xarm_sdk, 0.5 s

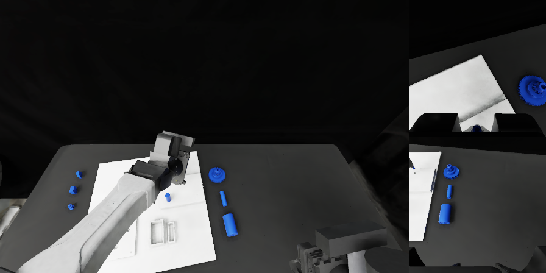R 254 -201 165, 68 11 -72, 15 -99 -1, 49. L 520 88 60, 62 -20 -76, -30 -95 0, 9. Camera 217 17 621, 65 -3 -76, -2 -100 2
right.set_servo_cartesian([254.2, -201.4, 164.8, -179.6, -43.8, 8.4])
right.set_gripper_position(566)
left.set_servo_cartesian([519.7, 87.5, 60.3, 179.9, -40.4, -17.5])
left.set_gripper_position(109)

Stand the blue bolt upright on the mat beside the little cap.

right.set_gripper_position(564)
left.set_servo_cartesian([513.2, 88.8, 92.3, 179.7, -40.4, -17.3])
left.set_gripper_position(0)
